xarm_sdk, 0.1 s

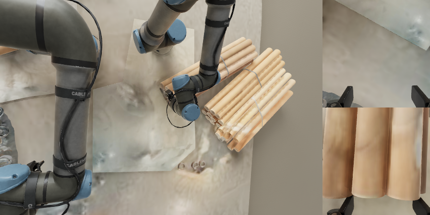R -347 -165 95, 7 -19 -98, -95 -31 0, 88. L -454 473 258, 5 -20 -98, -97 -25 0, 88. Camera -180 260 1061, -18 -34 -92, -22 -90 38
right.set_servo_cartesian([-347.3, -165.1, 95.2, -179.9, -11.8, -71.7])
right.set_gripper_position(850)
left.set_servo_cartesian([-454.0, 473.3, 258.0, 180.0, -11.6, -75.6])
left.set_gripper_position(850)

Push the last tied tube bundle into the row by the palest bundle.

right.set_servo_cartesian([-347.6, -165.4, 95.1, -179.9, -11.8, -71.7])
left.set_servo_cartesian([-453.9, 473.4, 257.8, 180.0, -11.7, -75.6])
